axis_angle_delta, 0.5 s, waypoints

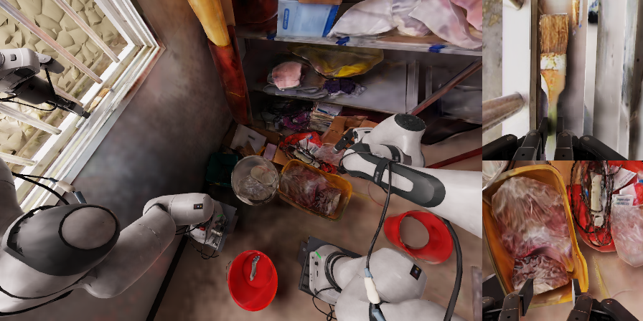R 420 -254 578, -4 7 -100, 90 -42 -7, 49. L 192 716 982, 10 13 -99, 1 -99 -13, 15. Camera 76 -5 1346, 28 27 -92, 34 -93 -17

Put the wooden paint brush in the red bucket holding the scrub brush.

right position: 0.0 0.0 0.0; gripper: 5.0
left position: 0.2 -10.9 13.3; rotation: -0.87 -0.14 0.47 0.9; gripper: 0.0
